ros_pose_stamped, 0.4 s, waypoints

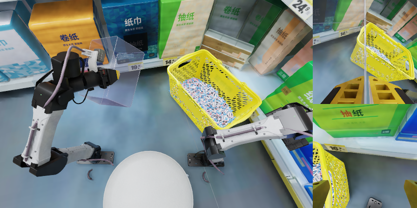R 67 -527 354, 31 -50 -81, -91 -39 -11, 94. L 241 135 453, 62 -68 -39, -49 -72 49, 3. Camera -164 -23 948, 48 0 -88, 2 -100 1
right_pose: {position: {x: 0.0666, y: -0.5271, z: 0.3536}, orientation: {x: 0.784, y: -0.536, z: 0.285, w: 0.127}}
right_gripper: {position: 0.0940}
left_pose: {position: {x: 0.2408, y: 0.1350, z: 0.4535}, orientation: {x: 0.825, y: -0.117, z: 0.423, w: 0.355}}
left_gripper: {position: 0.0029}

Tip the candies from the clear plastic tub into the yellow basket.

right_pose: {position: {x: 0.0667, y: -0.5273, z: 0.3537}, orientation: {x: 0.784, y: -0.537, z: 0.285, w: 0.127}}
left_pose: {position: {x: 0.2289, y: 0.2926, z: 0.3122}, orientation: {x: 0.926, y: -0.022, z: 0.369, w: 0.079}}
left_gripper: {position: 0.0000}
